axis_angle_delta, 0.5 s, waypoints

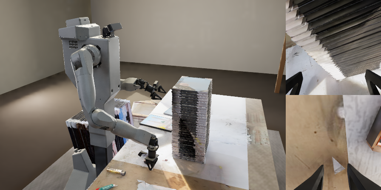R 499 -184 18, -1 -9 -100, 14 99 -9, 34. L 443 258 419, 93 2 -38, -12 -93 -34, 89. Camera 984 -1643 1142, -33 88 -34, 94 35 0

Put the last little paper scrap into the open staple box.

right position: 0.5 0.1 -0.4; rotation: -0.03 -0.39 -0.92 0.9; gripper: 3.5
left gripper: 8.9
